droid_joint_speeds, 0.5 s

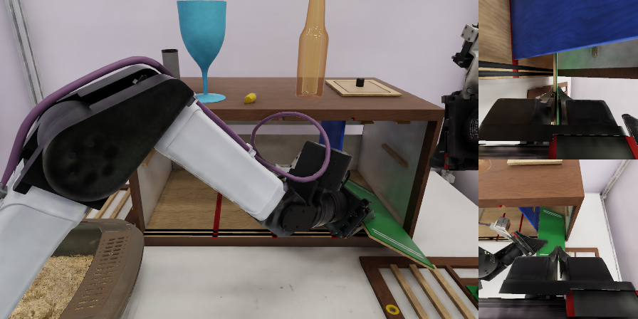R joints 7 50 43 -16 5 2, 313 -284 232, 92 2 -38, 2 -100 0, 0. L joints -56 132 86 23 -15 -74, 368 -213 92, 72 -59 -37, 2 -51 86, 6. Camera -145 6 425, 92 2 -40, 2 -100 0

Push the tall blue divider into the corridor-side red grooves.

[0.00, 0.00, 0.00, 0.00, 0.00, 0.00, 1.00, 0.06, 0.23, -0.12, 0.53, 0.09, -0.19, 1.00]
